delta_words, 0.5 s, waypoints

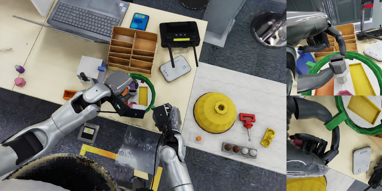R 56 920 214, -71 57 43, 52 1 85, 13, tips 62 133 72, 21 148 110, 8 114 53, -11 115 52, -33 111 53. L -45 858 272, 36 93 4, -68 29 -67, 33, tips 46 -111 95, 14 -146 116, -6 -101 57, -21 -103 55, -45 -99 55. Camera 1002, 0 96 29, 100 0 0

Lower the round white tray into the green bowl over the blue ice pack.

R right 0 tipaway 0 close 13t500500500i500499500 L right 1 down 16 near 2 tipaway 0 close 33i500500500
